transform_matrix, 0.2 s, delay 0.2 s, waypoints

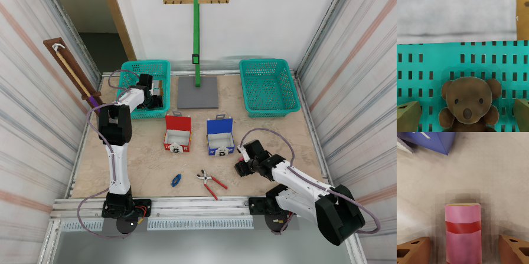R 181 -209 14, 37 18 -91, 45 -89 0, 57. L 530 252 16, 42 3 -91, 7 -100 0, 77. Camera -172 -3 950, 49 0 -87, -1 -100 -1
right matrix: 0.815 0.447 0.368 0.181 0.409 -0.894 0.180 -0.209 0.410 0.004 -0.912 0.014; gripper: 0.057
left matrix: 0.905 0.071 0.419 0.530 0.065 -0.997 0.030 0.252 0.420 0.000 -0.908 0.016; gripper: 0.077

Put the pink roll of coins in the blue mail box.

right matrix: 0.819 0.442 0.365 0.181 0.404 -0.897 0.179 -0.209 0.406 0.000 -0.914 0.013; gripper: 0.051
left matrix: 0.947 0.071 0.314 0.530 0.067 -0.997 0.025 0.250 0.315 -0.003 -0.949 0.015; gripper: 0.072
